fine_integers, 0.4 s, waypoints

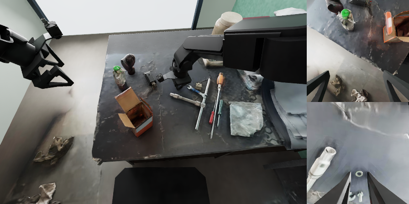R 619 -84 12, 0 -1 -100, 97 25 0, 28. L 500 299 244, 24 -34 -91, -82 -57 0, 91. Base. Camera 217 27 548, 50 1 -86, 0 -100 -2
61890,-8354,1227,19160,24811,-36,2787,50029,29928,24368,25630,-13353,5611,9085,0,0,0

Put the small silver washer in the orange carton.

61647,-8026,1221,19206,24972,68,2275,50029,29934,24363,25631,-13354,5609,9198,0,0,0
